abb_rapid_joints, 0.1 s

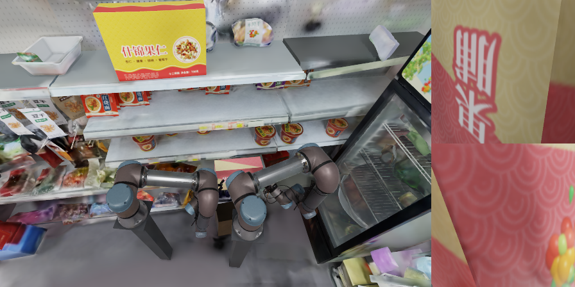R joints 26 -7 95 -48 -30 -200, 445 -388 -403, 61 72 34, -79 56 25, 88. L joints 10 17 82 -303 -51 14, 384 -125 -413, 75 -59 32, 63 78 -4, 88. Camera -369 -174 851, 64 6 -77, 10 -100 0
T_ROB_R: MoveAbsJ [25.9,-7.1,95.0,-47.7,-30.3,-200.4], vmax, fine, tool0;
T_ROB_R: g_MoveTo 87.6;
T_ROB_L: MoveAbsJ [10.3,17.2,82.3,-302.9,-50.6,13.8], vmax, fine, tool0;
T_ROB_L: g_MoveTo 87.6;

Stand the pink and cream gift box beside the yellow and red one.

T_ROB_R: MoveAbsJ [22.3,-10.2,100.0,-52.6,-33.6,-196.3], vmax, fine, tool0;
T_ROB_R: g_MoveTo 87.0;
T_ROB_L: MoveAbsJ [6.0,14.5,86.3,-305.6,-47.8,15.5], vmax, fine, tool0;
T_ROB_L: g_MoveTo 87.4;
